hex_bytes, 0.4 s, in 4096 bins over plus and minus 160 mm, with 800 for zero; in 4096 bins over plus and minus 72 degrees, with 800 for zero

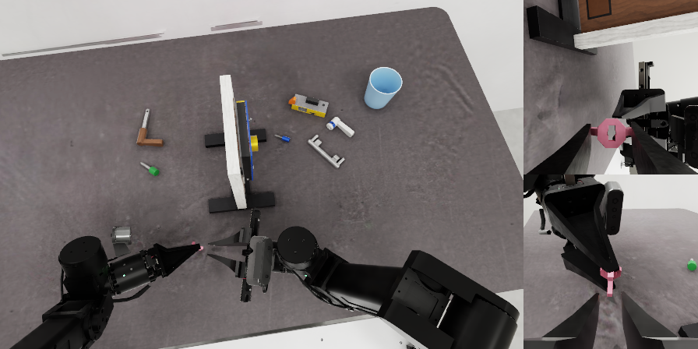R -99 663 93, -97 20 13, 12 -5 99, 17. L -142 658 91, 88 26 40, 31 -95 -5, 33. Camera 747, -1 94 35, 100 1 0

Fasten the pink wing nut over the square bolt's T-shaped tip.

7F98018037FF7FC7FBCDF8008008007FD7FE7FCFFF
